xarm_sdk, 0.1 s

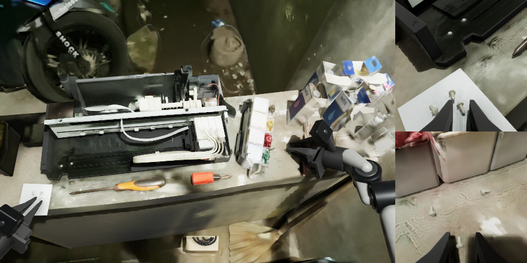R 514 -286 17, 51 65 -56, 79 -61 1, 18. L 399 344 17, 83 -41 -39, -53 -79 -30, 12. Camera 212 35 713, 46 -9 -88, -7 -100 7
right.set_servo_cartesian([514.0, -286.2, 16.7, 179.2, -56.0, 53.1])
right.set_gripper_position(170)
left.set_servo_cartesian([399.0, 344.5, 16.6, -142.5, -60.5, -67.7])
left.set_gripper_position(110)

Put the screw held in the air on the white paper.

right.set_servo_cartesian([513.0, -285.8, 14.0, 179.1, -55.4, 53.5])
right.set_gripper_position(176)
left.set_servo_cartesian([399.1, 344.4, 16.7, -142.5, -60.5, -67.7])
left.set_gripper_position(108)
